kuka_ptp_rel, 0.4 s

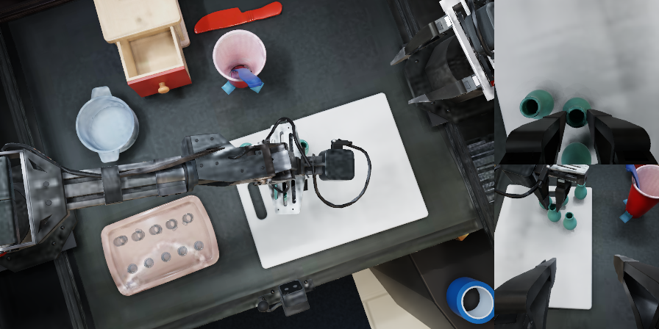R joints 6 -68 59 -2 49 2, -15 -263 219, -5 76 -65, 100 7 1, 61. L joints -8 29 -7 -5 46 10, -91 -81 65, -11 -35 -93, -96 28 1, 22. Camera -106 25 753, 8 -3 -100, -32 -95 0

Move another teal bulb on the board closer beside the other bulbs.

L: PTP_REL {A1 0.21, A2 -0.02, A3 -0.13, A4 -0.06, A5 0.23, A6 0.10}
L: GRIP(42.6)
